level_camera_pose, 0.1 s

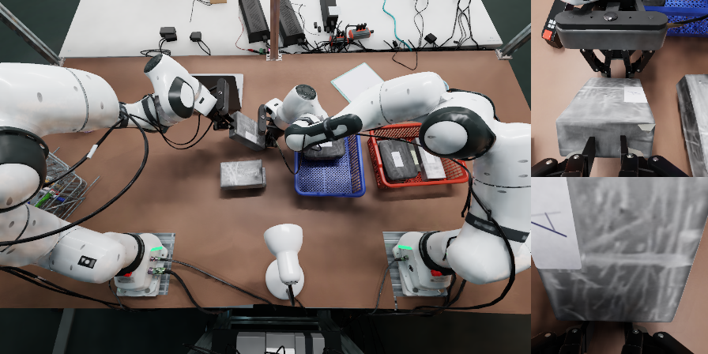R -15 920 485, -39 92 -1, 1 1 100, 36. L -156 777 490, 45 89 3, 4 1 -100, 30. Camera 933, -2 95 32, 100 2 0
R496730371461592499501501600036 L461694373545589503504501400030

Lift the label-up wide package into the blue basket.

R498729369459591499499500600048 L468693370544590500501499400030
